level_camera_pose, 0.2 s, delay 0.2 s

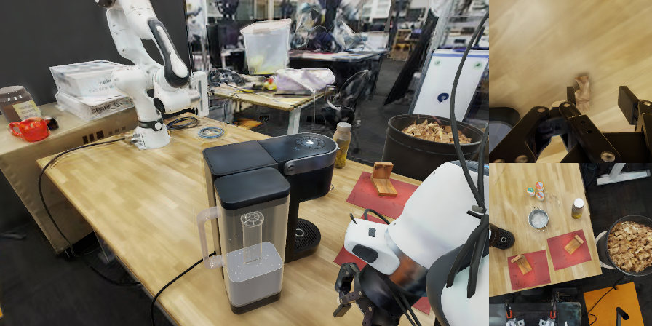R 175 478 231, -28 96 0, 24 7 -97, 49. Camera 542, -1 50 87, 100 2 0
R544620308472596500524507403049

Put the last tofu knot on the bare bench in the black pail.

R538620308470595499524507403048
